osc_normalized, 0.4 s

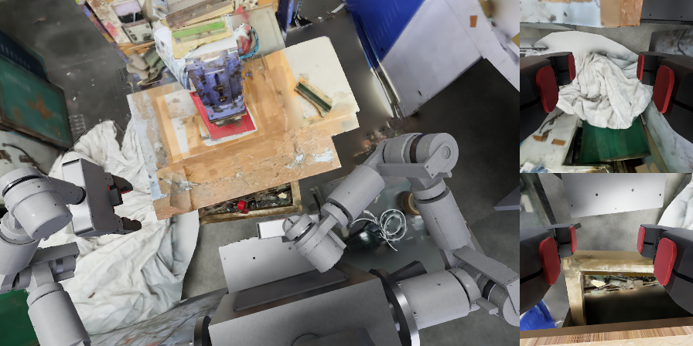R 212 -51 -69, 0 0 -100, 12 99 0, 106. L 394 413 54, -3 2 -100, -100 0 3, 106. Camera 235 27 1001, 17 -4 -98, -25 -97 0

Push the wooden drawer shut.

[0.114, -0.026, -0.045, -0.007, -0.025, -0.014, -1.00, 0.000, 0.000, 0.000, 0.000, 0.000, 0.000, -1.00]
